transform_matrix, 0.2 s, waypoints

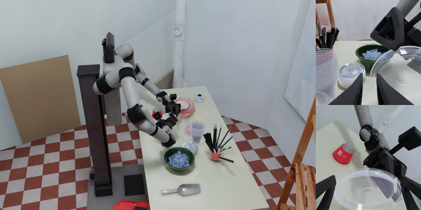R 299 -114 168, 5 99 -9, 79 2 62, 86. L 368 -86 152, 0 -100 2, -100 0 -1, 18. Camera 63 -1591 1285, 11 82 -56, 99 -13 0
right matrix: -0.614 0.788 0.051 0.299 0.102 0.015 0.995 -0.114 0.783 0.616 -0.090 0.168; gripper: 0.086
left matrix: -0.007 -1.000 0.004 0.368 0.020 -0.004 -1.000 -0.086 1.000 -0.006 0.020 0.152; gripper: 0.018

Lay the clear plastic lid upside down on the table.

right matrix: -0.614 0.787 0.050 0.299 0.102 0.016 0.995 -0.114 0.782 0.616 -0.090 0.168; gripper: 0.083
left matrix: -0.001 -1.000 0.009 0.367 0.003 -0.009 -1.000 -0.093 1.000 -0.001 0.003 0.148
